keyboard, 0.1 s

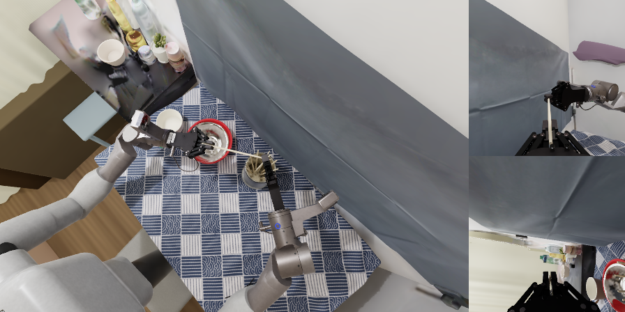R 79 599 136, -24 0 97, 15 99 4, 3. L -66 615 174, 90 -37 -24, -26 0 -96, 4. Camera 997, 0 97 23, 100 0 0

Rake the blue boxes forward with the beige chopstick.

R> z26 L> x4
